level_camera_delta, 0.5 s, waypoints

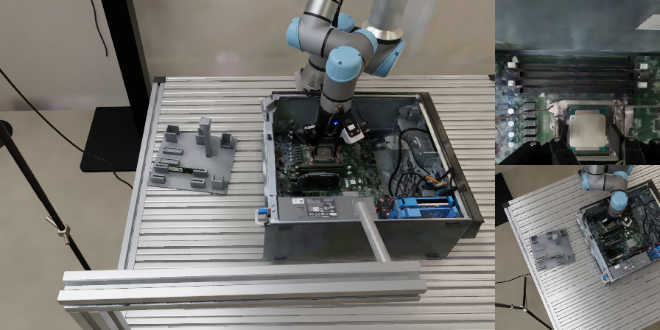R 218 903 803, 0 100 0, 100 0 4, 50. Camera 954, 0 77 64, 100 0 0

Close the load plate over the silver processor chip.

R509475501500500505537
